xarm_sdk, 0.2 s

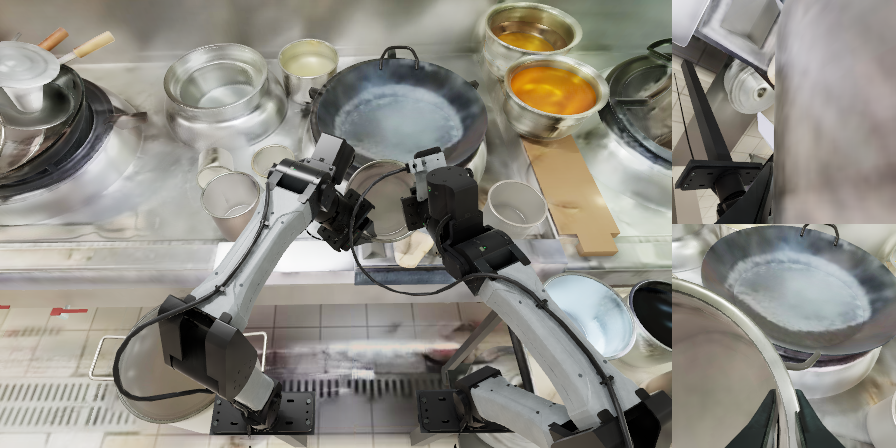R 348 -107 295, 90 9 -44, 19 -96 19, 11. L 274 -9 242, 11 -55 -83, 59 -63 50, 9. Camera -111 40 859, 56 2 -83, -1 -100 -3
right.set_servo_cartesian([347.5, -107.3, 294.9, 156.9, -61.8, 31.8])
right.set_gripper_position(91)
left.set_servo_cartesian([274.0, -8.9, 242.2, 148.9, 15.1, 34.4])
left.set_gripper_position(82)

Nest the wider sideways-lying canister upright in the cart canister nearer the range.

right.set_servo_cartesian([346.0, -105.1, 294.9, 154.5, -61.4, 35.4])
right.set_gripper_position(0)
left.set_servo_cartesian([273.7, -8.1, 241.2, 148.8, 14.4, 33.6])
left.set_gripper_position(221)
